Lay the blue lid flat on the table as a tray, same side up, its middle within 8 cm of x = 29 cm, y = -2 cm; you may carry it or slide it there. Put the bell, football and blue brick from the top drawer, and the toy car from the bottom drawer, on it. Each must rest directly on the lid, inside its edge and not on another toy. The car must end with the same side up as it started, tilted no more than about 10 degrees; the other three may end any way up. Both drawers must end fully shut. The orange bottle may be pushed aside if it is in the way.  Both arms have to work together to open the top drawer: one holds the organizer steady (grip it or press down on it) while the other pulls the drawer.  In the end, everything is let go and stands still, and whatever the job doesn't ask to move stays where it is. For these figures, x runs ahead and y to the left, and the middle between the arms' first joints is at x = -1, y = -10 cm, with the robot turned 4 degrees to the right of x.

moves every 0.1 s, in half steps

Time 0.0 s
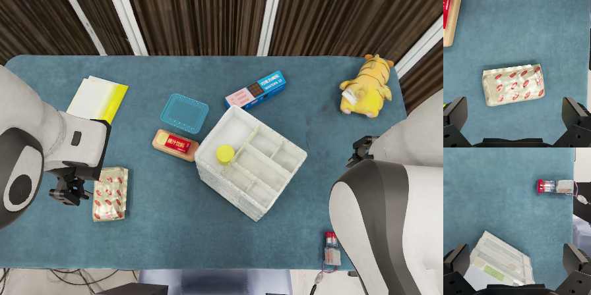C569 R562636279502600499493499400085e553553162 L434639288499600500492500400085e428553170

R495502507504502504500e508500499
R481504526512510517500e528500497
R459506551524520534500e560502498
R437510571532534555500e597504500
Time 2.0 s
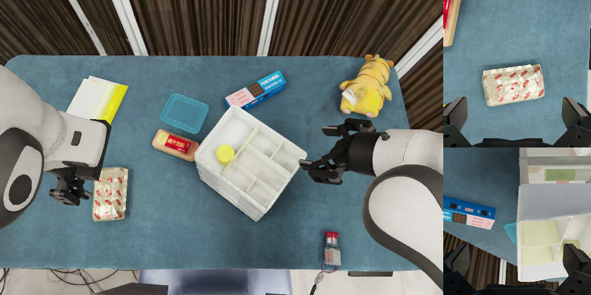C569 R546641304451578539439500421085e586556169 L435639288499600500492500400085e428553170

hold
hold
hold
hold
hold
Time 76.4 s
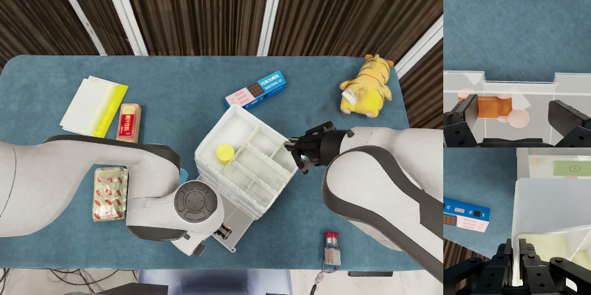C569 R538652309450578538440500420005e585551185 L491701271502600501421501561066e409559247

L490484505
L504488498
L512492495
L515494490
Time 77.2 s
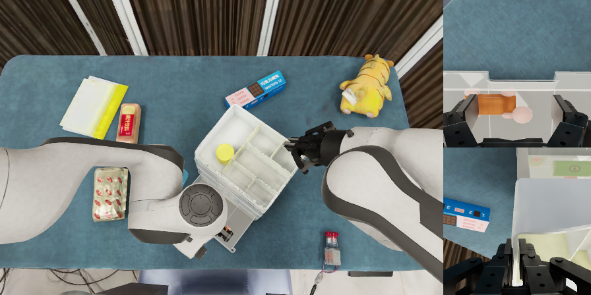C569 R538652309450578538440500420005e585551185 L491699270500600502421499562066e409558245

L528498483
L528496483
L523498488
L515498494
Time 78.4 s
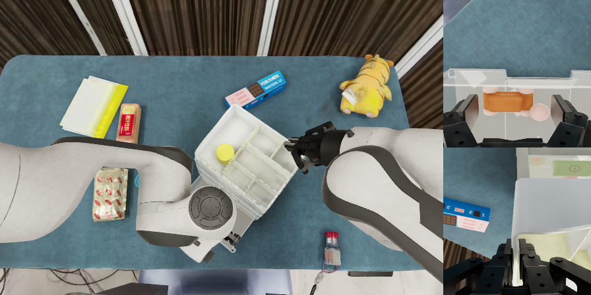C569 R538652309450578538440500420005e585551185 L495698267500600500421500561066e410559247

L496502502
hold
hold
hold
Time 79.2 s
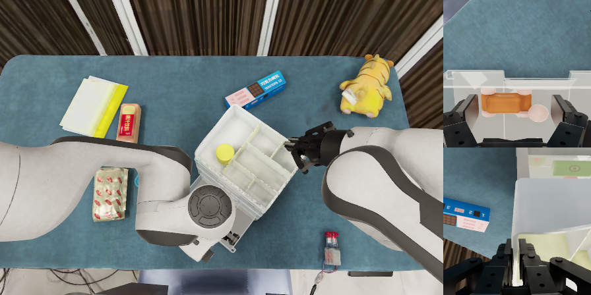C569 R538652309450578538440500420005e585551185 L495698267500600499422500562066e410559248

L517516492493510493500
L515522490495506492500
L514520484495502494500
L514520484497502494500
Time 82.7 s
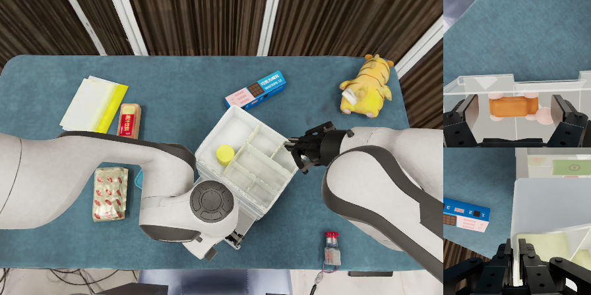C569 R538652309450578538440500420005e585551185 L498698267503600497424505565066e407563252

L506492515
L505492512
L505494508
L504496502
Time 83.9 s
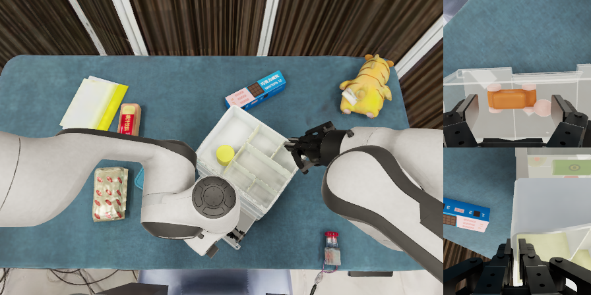C569 R538652309450578538440500420005e585551185 L499697269503600497424505565066e407563252

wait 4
L504502500496498496500
L508506499493496493500
L508508499495498492500
L508514499495498492500
L508516499497500494500
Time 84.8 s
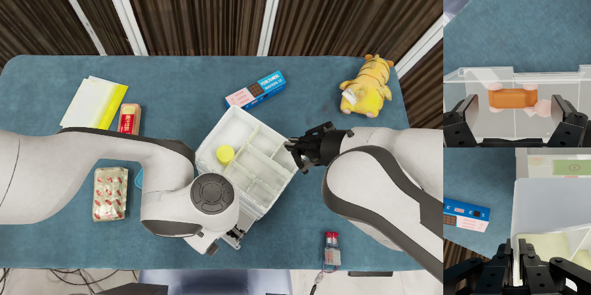C569 R538652309450578538440500420005e585551185 L499697269505600495423507563066e406564253

L508518499
L506514501
L506510503
L505506506
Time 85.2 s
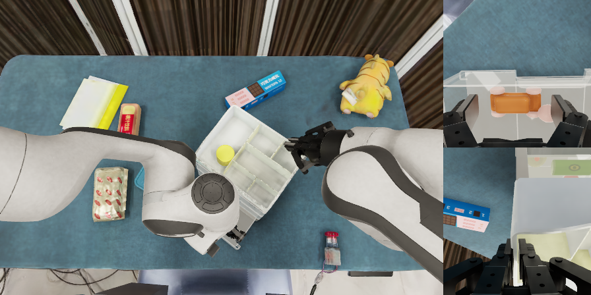C569 R538652309450578538440500420005e585551185 L500699268505600494423508563066e407565254

L505504508
L505504508
L505504506
L503506506
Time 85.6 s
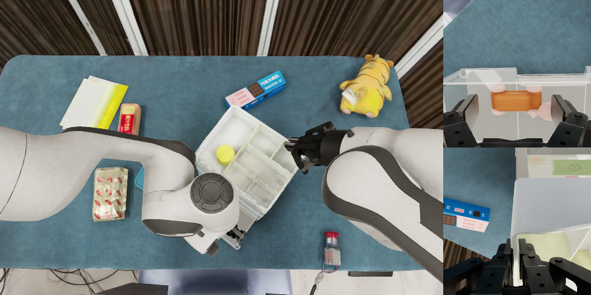C569 R538652309450578538440500420005e585551185 L500699268506600494423508563066e407565254

L500504504
hold
hold
hold
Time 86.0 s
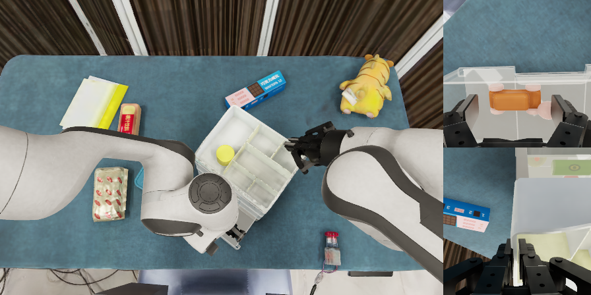C569 R538652309450578538440500420005e585551185 L500699269507600495424509564066e407565255

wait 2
L498500496
L495502492
L495506492
L495510490
L495514490
L495516488
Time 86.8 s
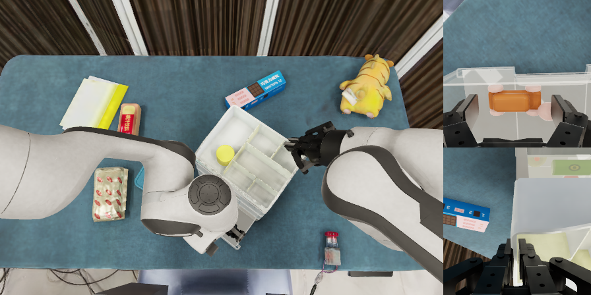C569 R538652309450578538440500420005e585551185 L500700269507600495424509564066e407565255

L497518490
L497518492
L497518494
L498516496
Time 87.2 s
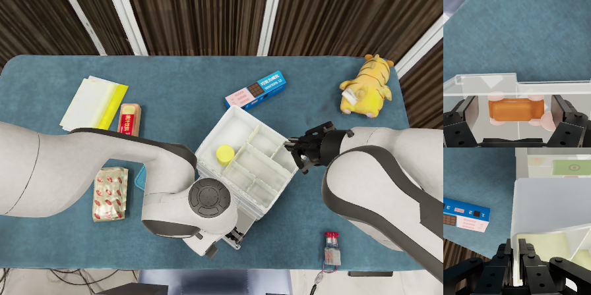C569 R538652309450578538440500420005e585551185 L500703267507600494424509564066e409566257

L500516500e505510514
L500516502e504512516
L502510502
L504506502
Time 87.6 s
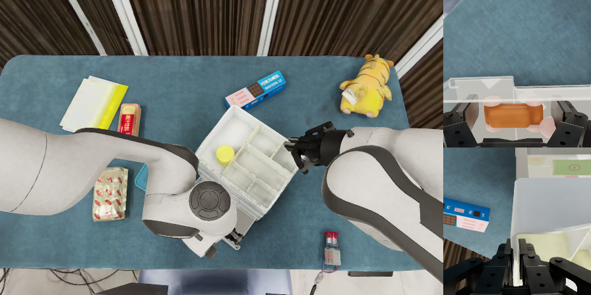C569 R538652309450578538440500420005e585551185 L499705267506600495424508565066e410566258

L504502500
L504502500
L504502500
L504500500
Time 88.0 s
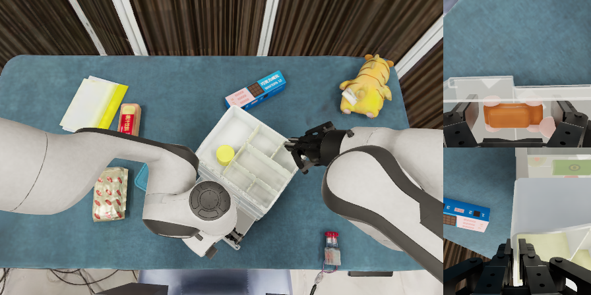C569 R538652309450578538440500420005e585551185 L499705267506600495424508564066e410567258

L504500500
L504500498
hold
hold
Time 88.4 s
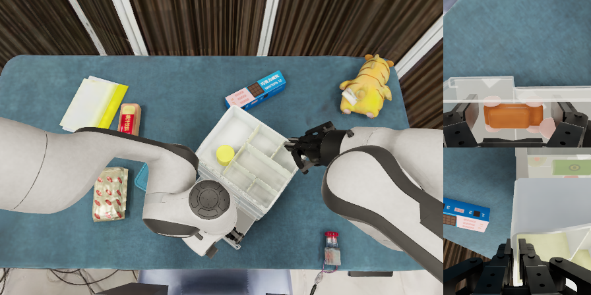C569 R538652309450578538440500420005e585551185 L500705268507600495423508564066e410567258

hold
hold
hold
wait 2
L500500498498500500460
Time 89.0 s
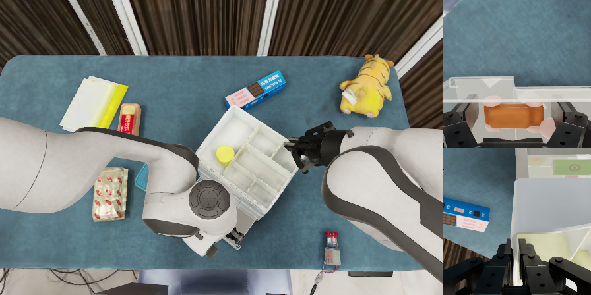C569 R538652309450578538440500420005e585551185 L500705267507600495423509563065e409567259

L500500498500500500460
L500500498500500500460
L496500500500500502460
L494500503500500502460
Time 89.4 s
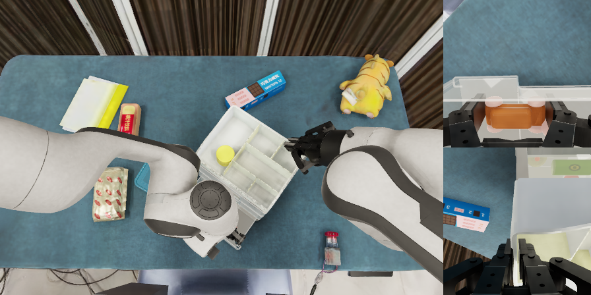C569 R538652309450578538440500420005e585551185 L501705267507600494423509563053e409568259

L492500505500500502460
L494500503
L494500503
L494500503
L494500503
L494500503
L494500503
L494500503
L494500503
L494500503
L496500502
L496500502
L496500502
L496500502
L496500502
L496500502
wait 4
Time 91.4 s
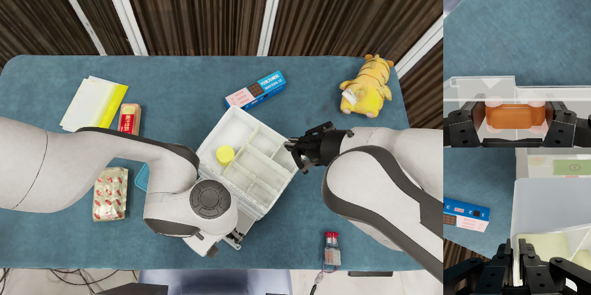C569 R538652309450578538440500420005e585551185 L500705267507600494423509563053e409568259

L498482502
L496462502
L489434507502488500490
L485414508502474498490
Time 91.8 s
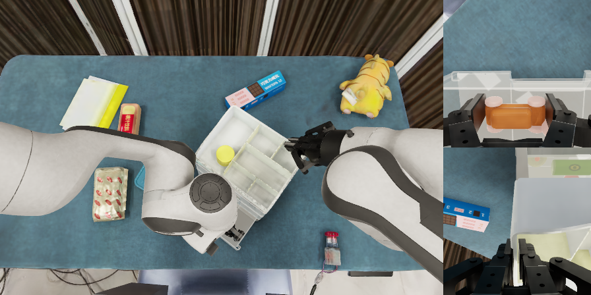C569 R538652309450578538440500420005e585551185 L499700268505600493421508560053e405566255

L473414507504462498490
L461422508504456498490
L454436507504450498490e423492418
L456446505504446498490e424502428
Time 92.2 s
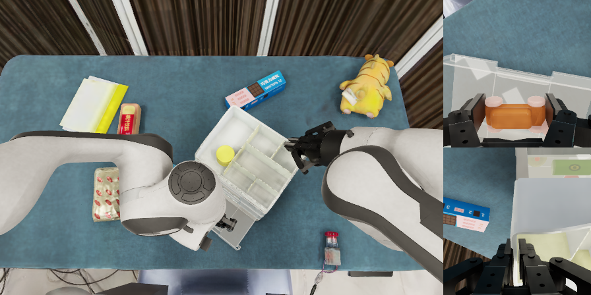C569 R538652309450578538440500420005e585551185 L493689272506600496412507546053e396563244

L464452502502444496490
L472452499499444492490
L474456501499444490490
L474458503501444490490
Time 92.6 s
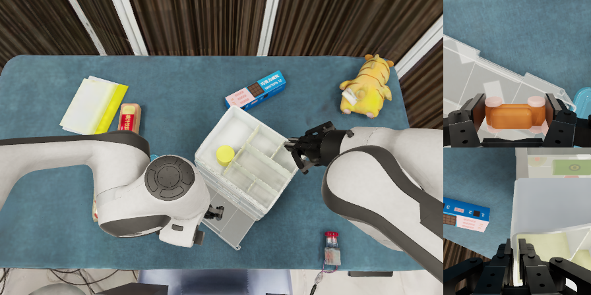C569 R538652309450578538440500420005e585551185 L484684275505600499402505521053e388562234

L472464505501444490490
L472468505501444492490e438532450
L471474509501444492490e445530453
L473478511501444492490
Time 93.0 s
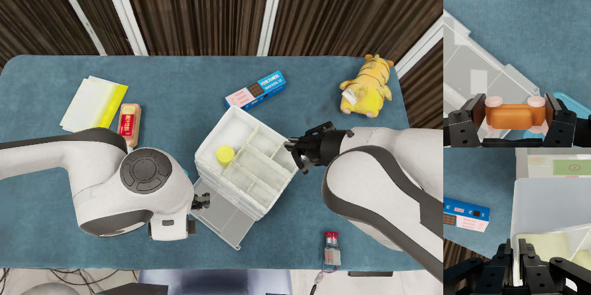C569 R538652309450578538440500420005e585551185 L476680278505600500401505491053e381564225

L474484517503446492490
L472490521503446492490
L472498525503446494490
L473502531503444494490
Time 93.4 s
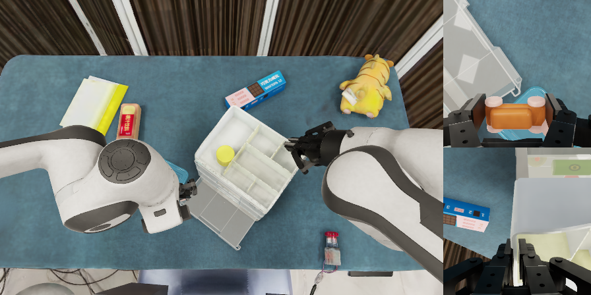C569 R538652309450578538440500420005e585551185 L469679282506600501406506465053e378565220

L478512537506444495490e500500496
L480520544506444495490e511494509
L484530554508446497490
L485538564508446497490
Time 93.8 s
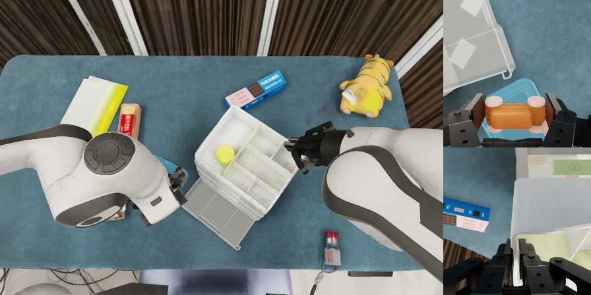C569 R538652309450578538440500420005e585551185 L464682286508600501419507441053e378565219

L488548574508448501490
L492558579508448503490
L501558570509460507490
L508554561509470509490
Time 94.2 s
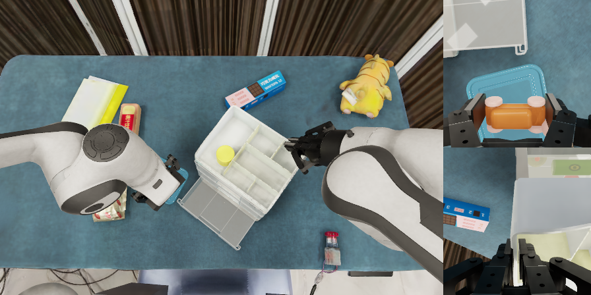C569 R538652309450578538440500420005e585551185 L461689293509600502435507425053e384562225

L513546547511484509490e574478573
L516540535511490507490e559488560
L517536526510494503490
L516536520510496501490
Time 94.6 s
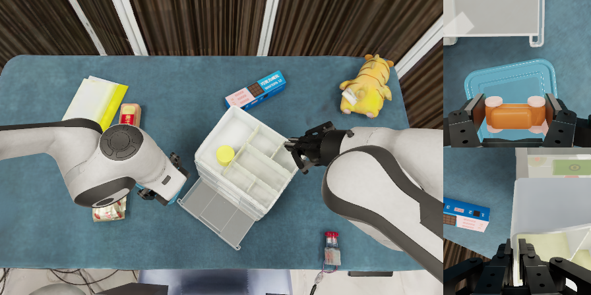C569 R538652309450578538440500420005e585551185 L461696296505600503439505421053e391560234

L516534520510498499490
L516532518510498499490
L516522518510498499490
L518516518510498499490
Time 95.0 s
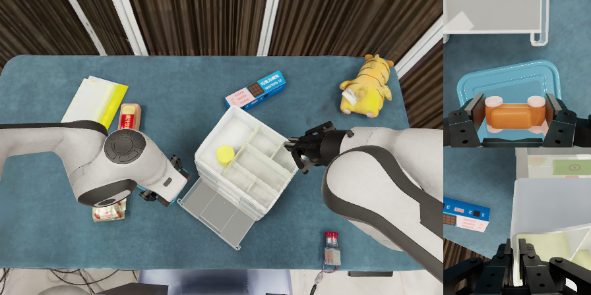C569 R538652309450578538440500420005e585551185 L461701297505600503439505421053e393562239

L520514518510498499490
L520512518510498499490
L520512518508498499490
L522512516508498499490
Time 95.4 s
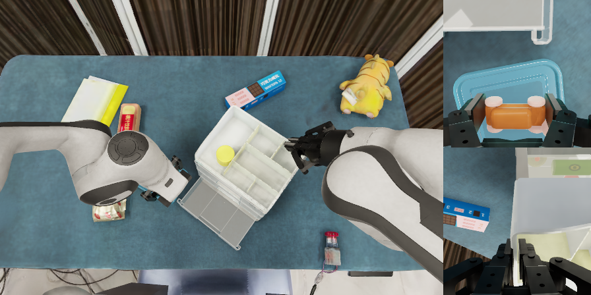C569 R538652309450578538440500420005e585551185 L460704297504600503439505421053e394562242

L522512516508498497490
L524508516508498497490
L524502514508498495490
L526498513510498495490
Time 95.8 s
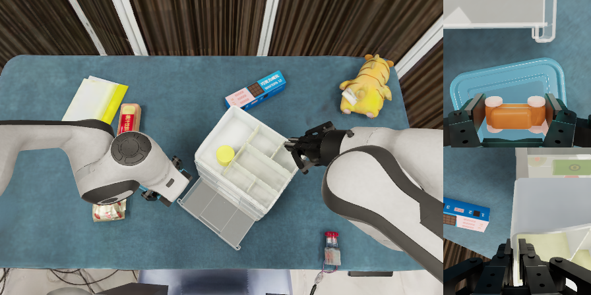C569 R538652309450578538440500420005e585551185 L460706298503600503439504421053e395563244

L526498513510498495490
L526498513508498495490e501506510
L525498511508498495490
L521498510506498495490
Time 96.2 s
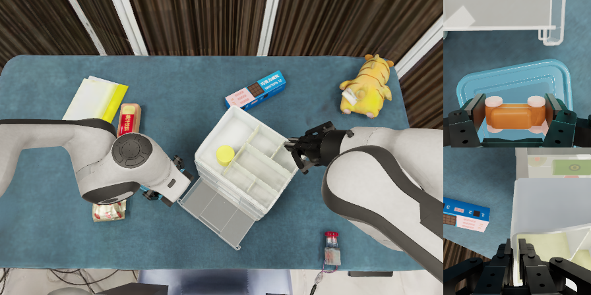C569 R538652309450578538440500420005e585551185 L462705299504600506439507421053e395563244

L517498506
L508500503
hold
hold
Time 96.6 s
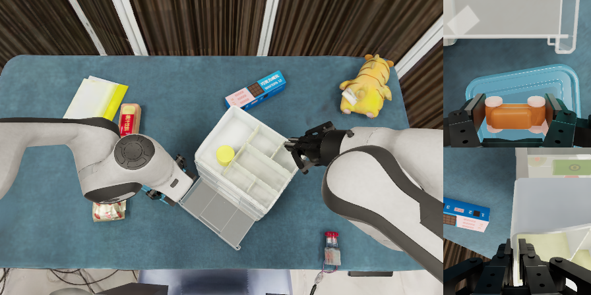C569 R538652309450578538440500420005e585551185 L463705299505600507440508421053e396563245

hold
hold
hold
hold
hold
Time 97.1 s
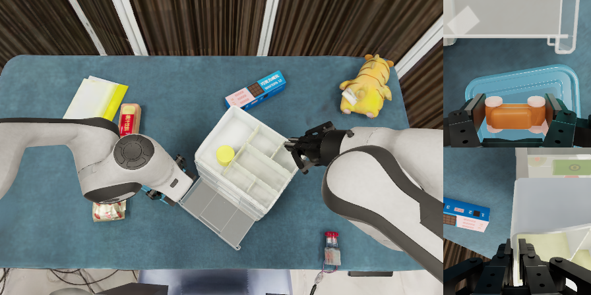C569 R538652309450578538440500420005e585551185 L463705299505600507440508421053e396563245

hold
hold
hold
hold
hold
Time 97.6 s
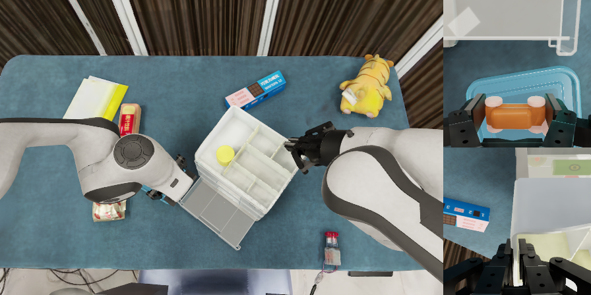C569 R538652309450578538440500420005e585551185 L464705299505600507440509420053e395564245

L496500500500500500527
L498500500500500500527
L498500500500500500527
L500500498500500500521
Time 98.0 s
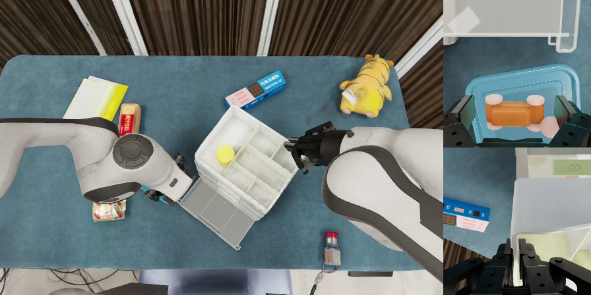C569 R538652309450578538440500420005e585551185 L463705299505600507440509420076e395564245

L500500498500500500508
hold
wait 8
L500484496
L500468496
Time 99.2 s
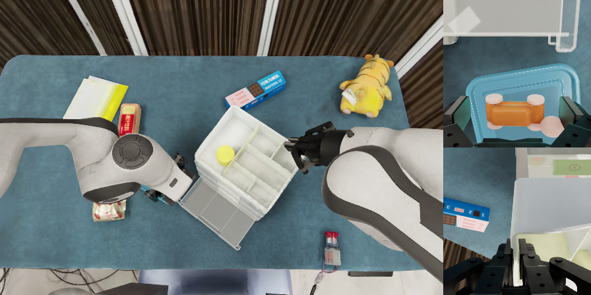C569 R538652309450578538440500420005e585551185 L463705300506600507440509420080e395563244

L495446488500510502500
L486432479498518504500
L478426464499534508500
L473426453499544510500
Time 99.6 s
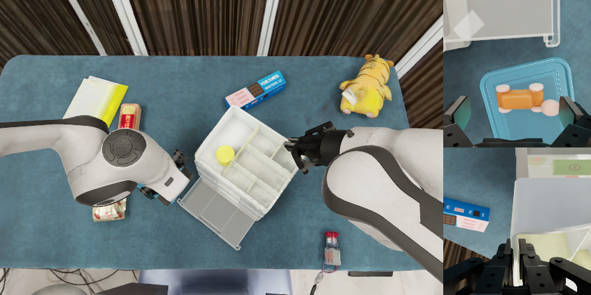C569 R538652309450578538440500420005e585551185 L463694299506599509433511426080e391561234

L482434442497550510500
L495438434495552509500
L511444430492554505500e419542434
L521448429490556503500e414552447
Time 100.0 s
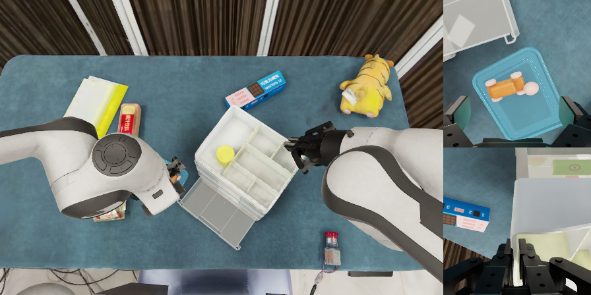C569 R538652309450578538440500420005e585551185 L460685294501599511418507443080e385560222

L528454425490556501500
L532458422488558499500
L536464420488558501500
L538470418490558501500
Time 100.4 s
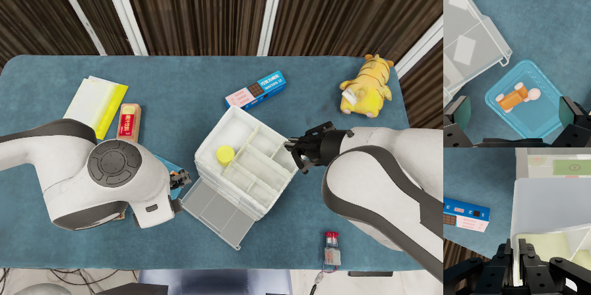C569 R538652309450578538440500420005e585551185 L464677288501599510406505467080e375567216

L542480417490558503500
L543486415492558503500
L545498413492558503500e472536521
L551506410492560503500e477534535
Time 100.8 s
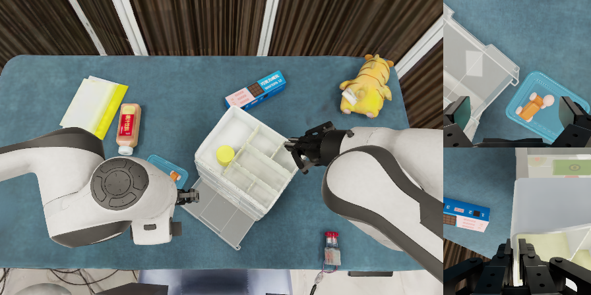C569 R538652309450578538440500420005e585551185 L469673280503599511400504492080e371572215

L555520412492560503500
L560530415496562504500
L554550422500562504500
L551566426500562504500e524496576
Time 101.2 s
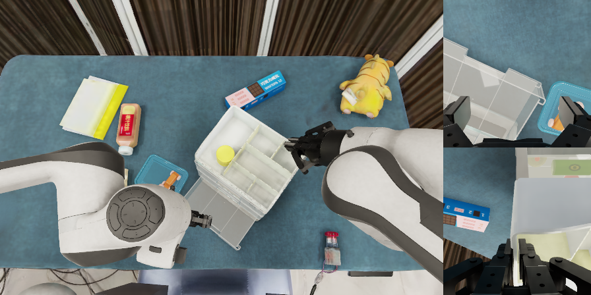C569 R538652309450578538440500420005e585551185 L478675270506599512403503523080e369575221

L543586435500560504500e539486582
L534602442500558504500
L521588456499544506500
L507596467499540508500
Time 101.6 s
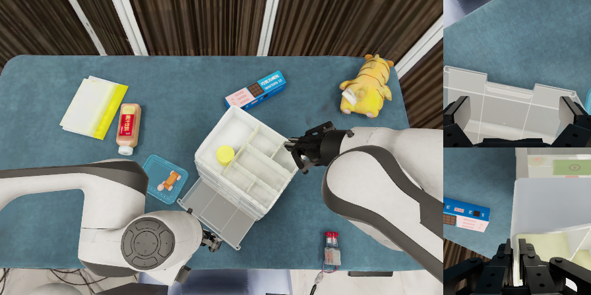C569 R538652309450578538440500420005e585551185 L484684264511598513410505543080e371576231

L498602478501538512500
L492586485499530512500
L489576495499524514500
L493562511503520512500
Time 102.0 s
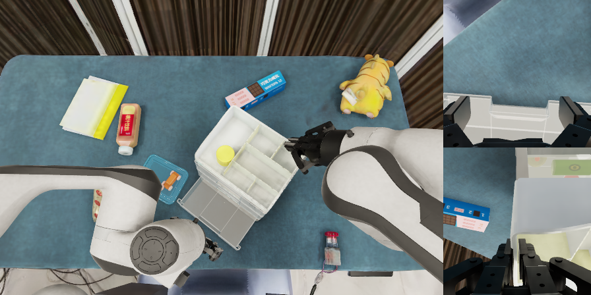C569 R538652309450578538440500420005e585551185 L486695261513598512418504557080e379573240

L501546524507514507500
L505534530507508505500
L512524535508504503500
L518518538512502501500
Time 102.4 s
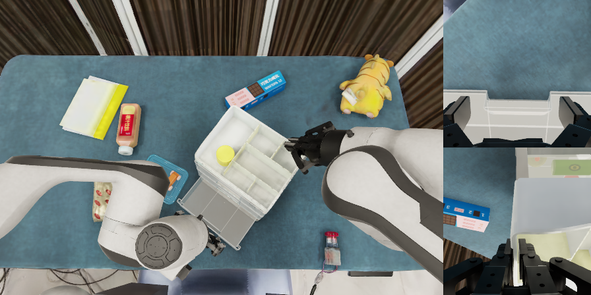C569 R538652309450578538440500420005e585551185 L488698266515598516420503560080e383573245

L523518544516500496500
L527518547519500494500
L529518551521500492500
L532518553523502490500
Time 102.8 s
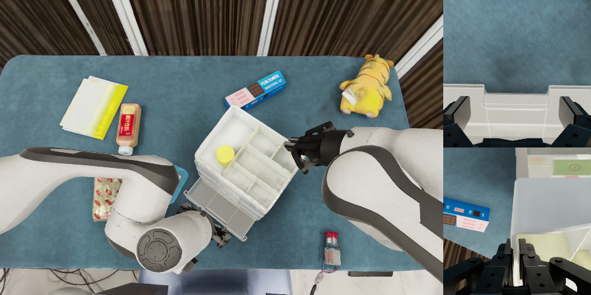C569 R538652309450578538440500420005e585551185 L492699272521595525420502560080e385574249

L536516555523502490500
L540514554521502488500
L537512544513500491500
L530512535508500495500
